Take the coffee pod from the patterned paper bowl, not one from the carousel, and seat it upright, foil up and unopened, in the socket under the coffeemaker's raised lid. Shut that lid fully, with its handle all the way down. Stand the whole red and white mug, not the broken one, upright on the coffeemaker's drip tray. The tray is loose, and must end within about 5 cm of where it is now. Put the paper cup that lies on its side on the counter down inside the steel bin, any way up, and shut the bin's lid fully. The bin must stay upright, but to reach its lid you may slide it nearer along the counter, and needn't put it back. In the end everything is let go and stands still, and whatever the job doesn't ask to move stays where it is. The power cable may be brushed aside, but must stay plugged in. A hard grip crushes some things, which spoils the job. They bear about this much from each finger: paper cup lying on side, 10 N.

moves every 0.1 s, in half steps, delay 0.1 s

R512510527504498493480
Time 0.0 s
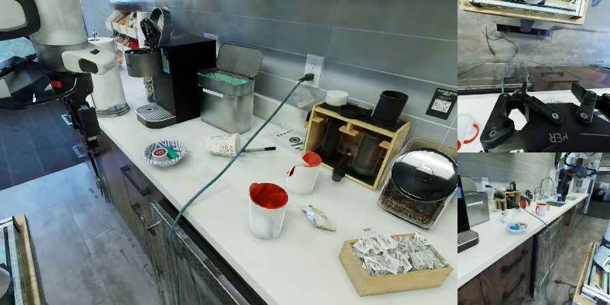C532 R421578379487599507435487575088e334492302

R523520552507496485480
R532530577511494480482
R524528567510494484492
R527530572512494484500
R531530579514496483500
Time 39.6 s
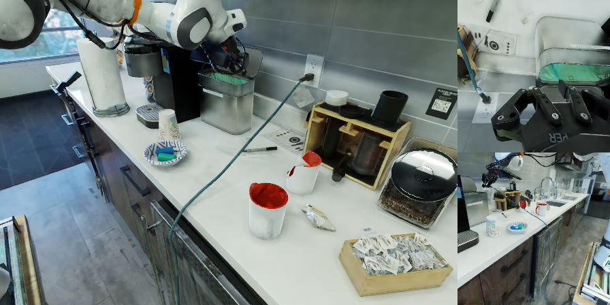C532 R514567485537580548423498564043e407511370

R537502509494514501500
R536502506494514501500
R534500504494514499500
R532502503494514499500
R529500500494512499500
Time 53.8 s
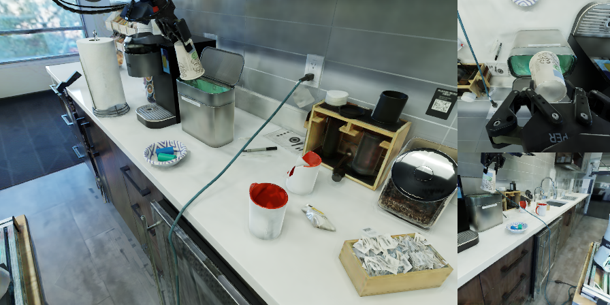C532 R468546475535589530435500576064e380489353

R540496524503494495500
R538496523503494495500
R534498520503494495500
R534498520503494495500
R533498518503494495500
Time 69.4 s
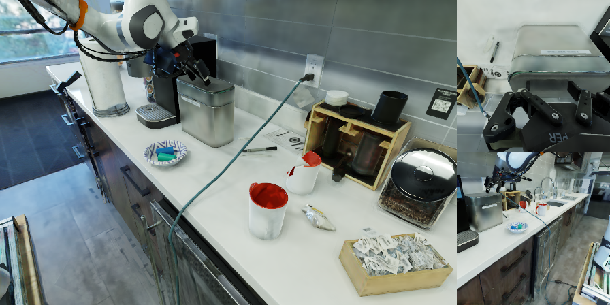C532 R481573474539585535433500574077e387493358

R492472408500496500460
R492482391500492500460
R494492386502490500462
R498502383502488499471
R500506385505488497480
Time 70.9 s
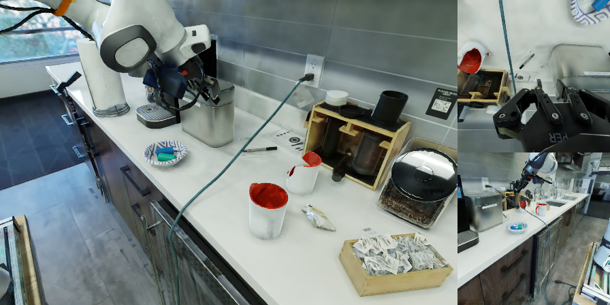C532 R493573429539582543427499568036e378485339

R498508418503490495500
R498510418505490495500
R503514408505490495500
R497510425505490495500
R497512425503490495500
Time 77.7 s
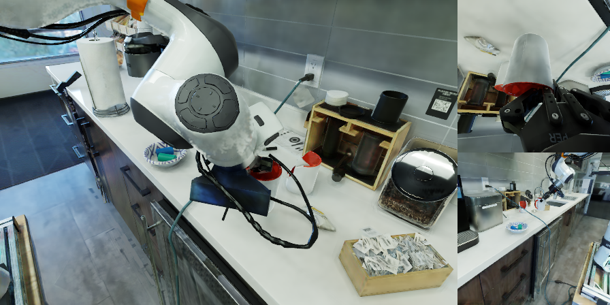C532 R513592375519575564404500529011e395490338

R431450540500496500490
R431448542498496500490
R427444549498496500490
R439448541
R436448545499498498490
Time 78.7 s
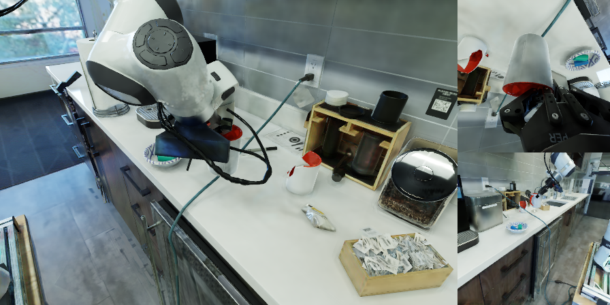C532 R491580394510574566401499517011e378484329

R430470556497492497490
R445472543497496497490
R442476548497494497490
R441480550499492498490
R433482558499490498490
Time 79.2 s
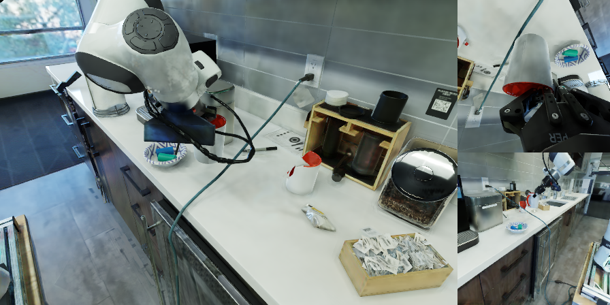C532 R481578403505574567400499509011e374483327

R447484545499494498490
R447486551497494497490
R446486555499494496490
R440486564499492496490
R453486553499496496490
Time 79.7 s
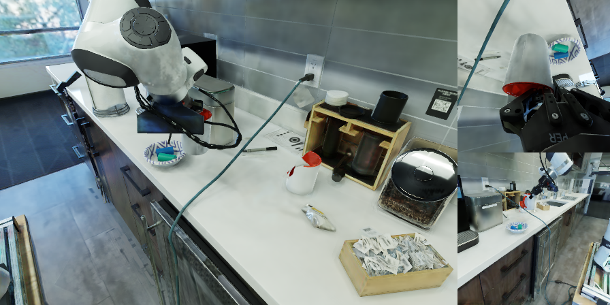C532 R470579414499575566400498500011e372483327

R452486557501496496490
R453488561501496496490
R447490570502494499490
R460488558
R461492563502496499490
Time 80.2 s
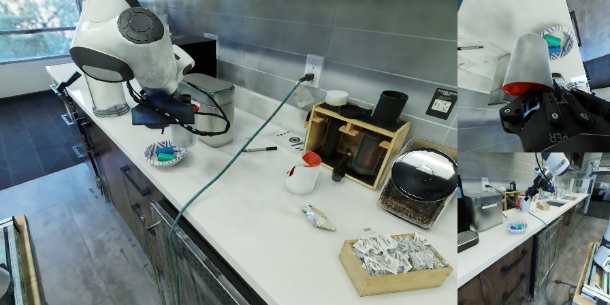C532 R460580425493575566400499491011e371483328

R463496570500496498490
R459500579500494498490
R472500569
R473498574501496496490
R474498578501496496490
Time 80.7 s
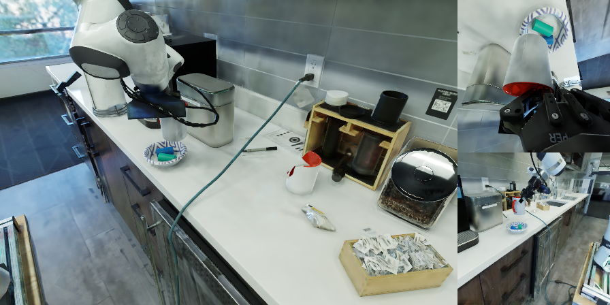C532 R451582436488575565401498484011e372483331

R470498587503494497490
R479496575
R476498579503496497490
R475498581501494494490
R469498589501492494490
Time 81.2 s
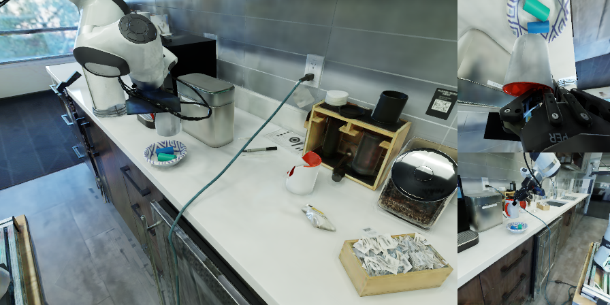C532 R443584448484575564403498478011e374484337

R479494575503494495490
R475496581503494497490
R475498582503494497490
R469498591503492497490
R476496579503494495490
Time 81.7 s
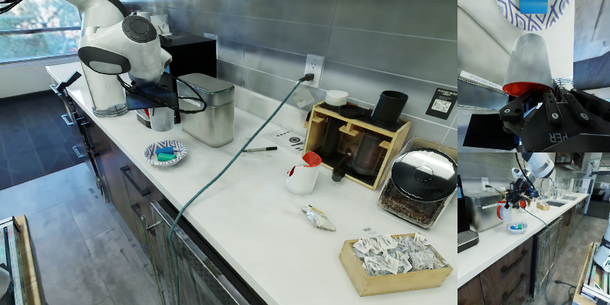C532 R435586460479575562404498470011e376485343

R473498582503494495490
R472498586503494495490
R466498593503492497490
R476496579503494497490
R474496584503496497490
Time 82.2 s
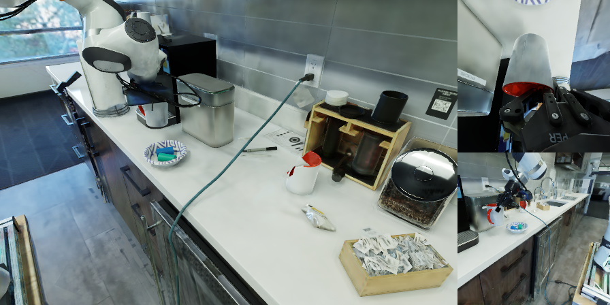C532 R427589472474576560407498463011e377487351

R474498588503496497490
R469498598505496497490
R477494583
R477496589
R478498594502504499490
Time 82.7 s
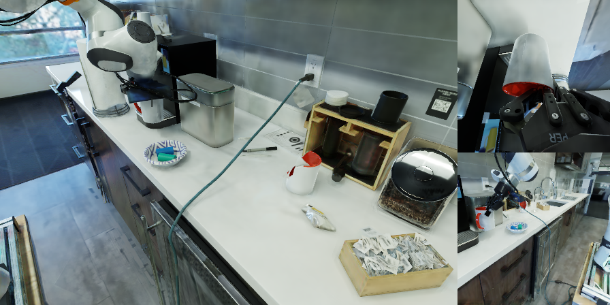C532 R420591485470575559410499456011e379491359

R477496599
R482494588
R485494583500506498490
R489494573501506496490
R493492568501506496490
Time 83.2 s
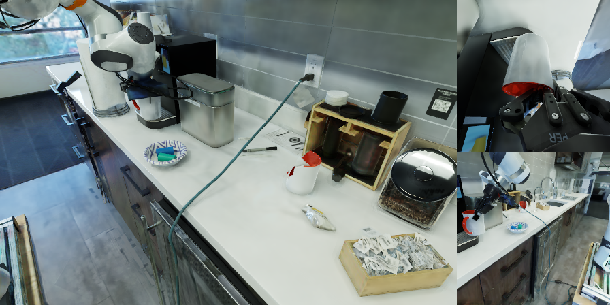C532 R414593497469575559411498455011e381495367

R494490560501506496490
R496490552501506496490
R499488547501506496490
R501488541501506496490
R501486539499506494490
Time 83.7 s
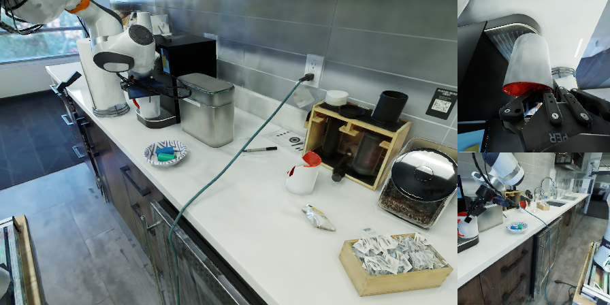C532 R412595504469574559411498455011e381498372

R500486537499506494490
R498486536499506494490
R499486533499506496490
R502484527499506496490
R505484522501506496490
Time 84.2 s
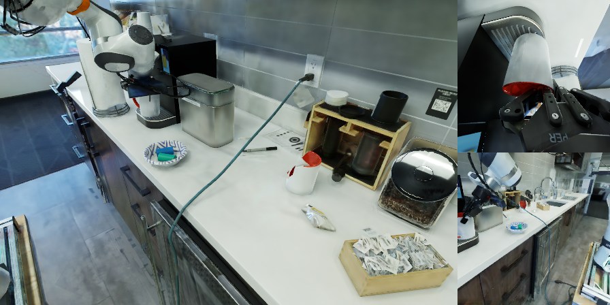C532 R411595507469574559410498456011e381500374

R506484520501506494490
R504482517501506494490
R504482517501506494490
R501484515
R500490508
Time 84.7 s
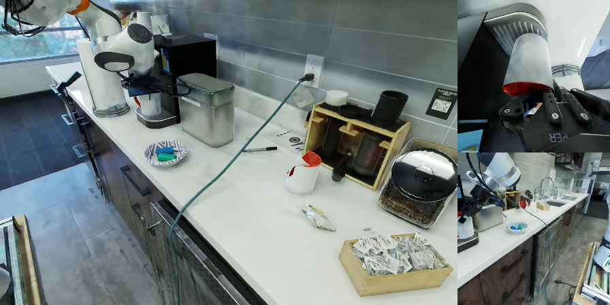C532 R411594509471575560410499457011e381500374

R501496502
hold
R503500497
R501500496
hold
R500510498
R500518500
R500524502499500498490
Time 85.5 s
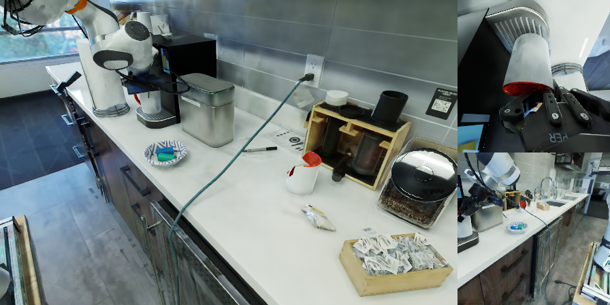C532 R411593510473575560409500458011e381500375

R499528504
R497528503
R495524505
R495516505
R497510503
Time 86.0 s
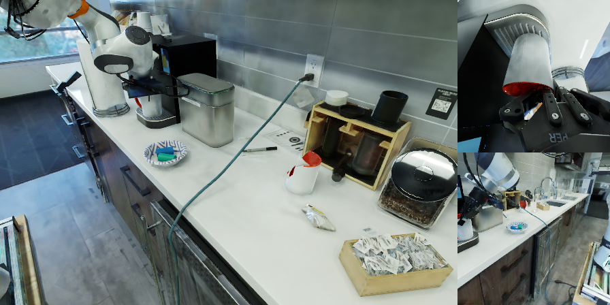C532 R411597510474576560409500459011e381501376

R497510503
R497510503
R497510503
R497510503
R498510501502496499535
R498510501502496499535
R498510501502498500534
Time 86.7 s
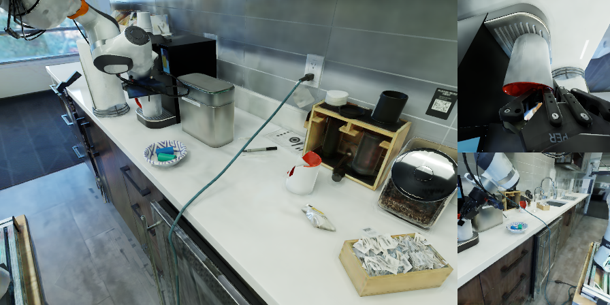C532 R411597511474576560409501458016e381501376

R500506502502500500525
R507490489502500500517
R511472478500500500509
R514458466
R517446455
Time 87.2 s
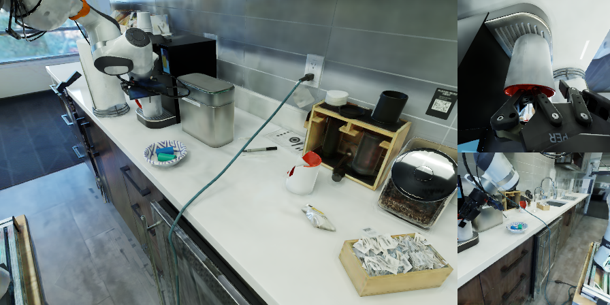C532 R412598511474575560409502458046e381501376

R517434436
R517428418
R520418396495496503500
R523410380493496503500
R526404369493498503500
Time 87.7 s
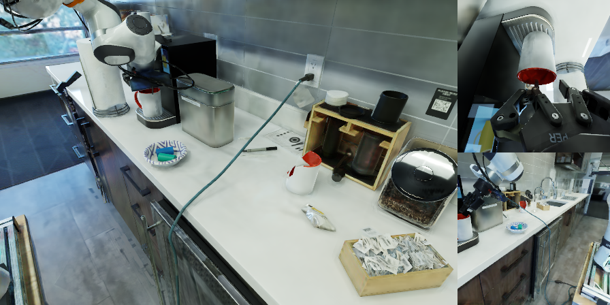C532 R418586505475574563409504459046e381496369

R525402364491498502500
R509432389491498502500
R494464419491500504500
R482492445491500504500
R480510461488500506500
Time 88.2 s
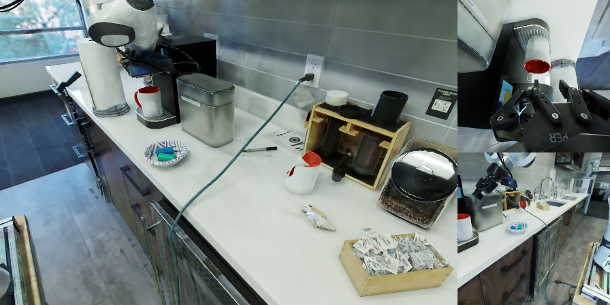C532 R424571492475573564409505458046e378489356

R483512467489500504500
R484508470491500504500
R487502475493500504500
R490496479
R497494487
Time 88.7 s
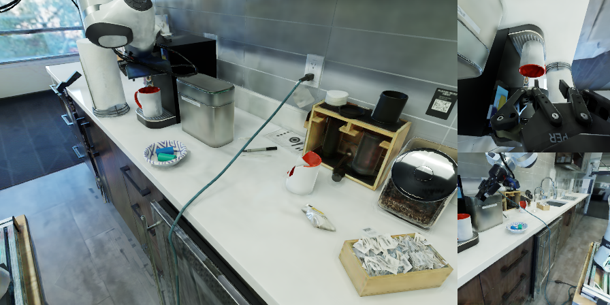C532 R422573488473575560410502457046e377489354

R502494492
hold
hold
R501504504
R501504504
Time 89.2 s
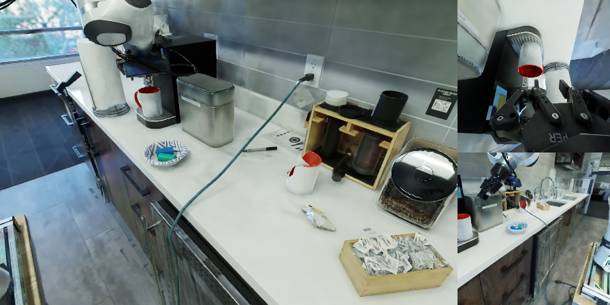C532 R422572486473575560409501458046e377488353

R501502506
R501502506
R501502506
R501502506
R501502504
R501502504
R503502505
R503502505
R503500505
R503498505
R503498505
R503498505
hold
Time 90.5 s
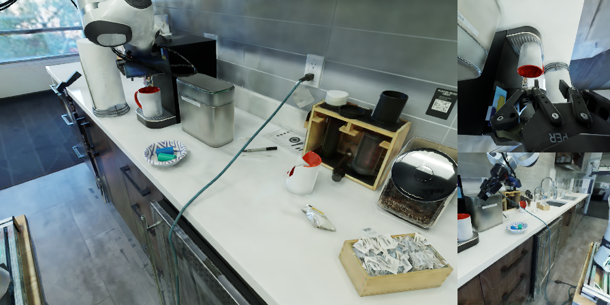C532 R422572487473575560409501457046e377488353

hold
hold
hold
hold
hold
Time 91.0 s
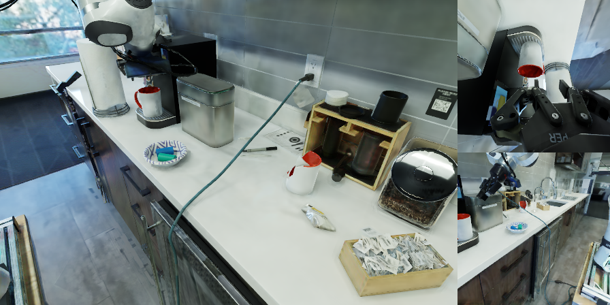C532 R422572487473575560409501457046e377488354

hold
hold
hold
hold
hold
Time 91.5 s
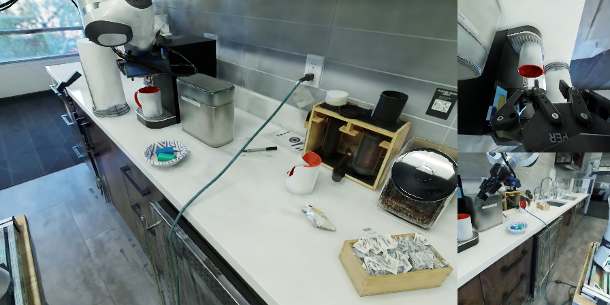C532 R422572487473575560409501457046e377488354

hold
hold
hold
hold
hold
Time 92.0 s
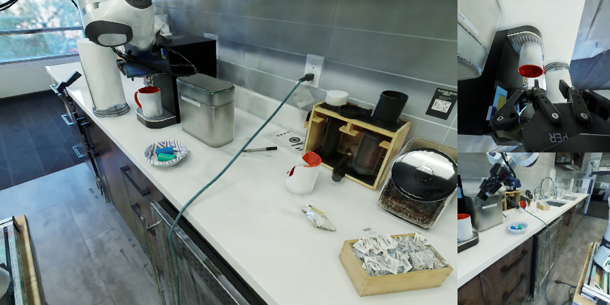C532 R422572487473575560409501457046e377488354

done
